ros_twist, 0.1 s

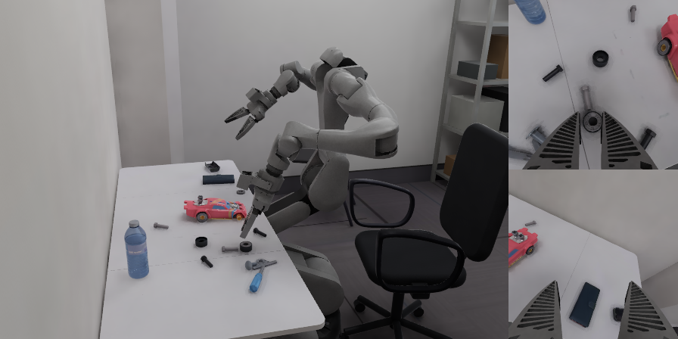R 375 -270 272, 77 1 -64, 32 -87 37, 119. L 372 342 74, 39 -6 -92, -17 -99 0, 37. Camera 485 1786 829, -10 -93 -34, -99 10 0

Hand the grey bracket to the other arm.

right_twist: {linear: {x: 0.000, y: 0.000, z: 0.000}, angular: {x: 0.00, y: 0.00, z: 0.00}}
right_gripper: {position: 0.119}
left_twist: {linear: {x: -0.002, y: -0.002, z: 0.012}, angular: {x: -0.03, y: 0.04, z: 0.04}}
left_gripper: {position: 0.028}
